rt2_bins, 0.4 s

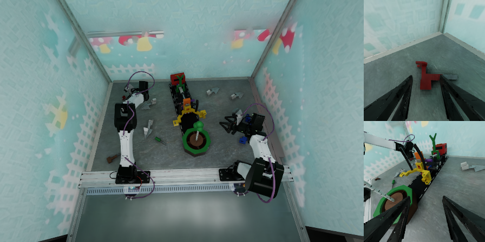R 280 -241 156, 59 74 -33, 70 -67 -25, 60. L 562 393 49, 39 79 -47, 88 -47 -6, 50. Camera -148 6 953, 48 0 -88, -2 -100 -1

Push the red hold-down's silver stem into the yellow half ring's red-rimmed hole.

0 128 128 128 128 128 128 93 128 128 130 128 127 129 120
